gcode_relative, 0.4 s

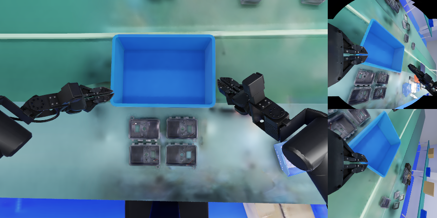R 469 -217 193, 59 39 -70, 56 -83 1, 8. L 422 195 194, 28 -62 -73, -94 -35 -6, 8. Camera 316 -24 881, 7 3 -100, 1 -100 -3

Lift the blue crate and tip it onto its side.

T1 G91 G1 X16.1 Y-5.4 Z-8.5 A0.1 B-0.8 C2.6 S7.3
T2 G91 G1 X21.3 Y9.5 Z-6.7 A-0.8 B-0.3 C1.9 S7.4
